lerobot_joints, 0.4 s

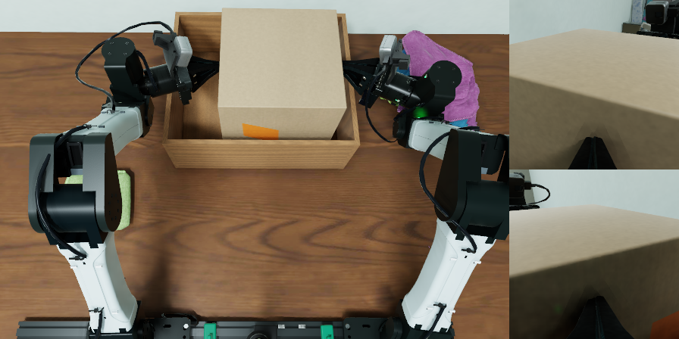R joints -6 131 75 64 -72 12, 522 -155 177, 42 91 4, 91 -42 -6, 0. L joints 1 126 79 39 72 4, 518 105 176, 34 -94 -5, -94 -34 6, 0. Camera 67 33 786, 35 -1 -94, 0 -100 1
{"right_j1.pos": -6.5, "right_j2.pos": 130.7, "right_j3.pos": 75.4, "right_j4.pos": 64.0, "right_j5.pos": -72.0, "right_j6.pos": 11.8, "right_grip.pos": 0, "left_j1.pos": 0.7, "left_j2.pos": 126.5, "left_j3.pos": 78.9, "left_j4.pos": 39.5, "left_j5.pos": 71.5, "left_j6.pos": 4.1, "left_grip.pos": 0}

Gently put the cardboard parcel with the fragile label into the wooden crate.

{"right_j1.pos": -3.0, "right_j2.pos": 130.8, "right_j3.pos": 73.6, "right_j4.pos": 61.4, "right_j5.pos": -72.8, "right_j6.pos": 5.1, "right_grip.pos": 0, "left_j1.pos": -3.0, "left_j2.pos": 126.9, "left_j3.pos": 77.9, "left_j4.pos": 35.1, "left_j5.pos": 70.9, "left_j6.pos": 11.7, "left_grip.pos": 0}
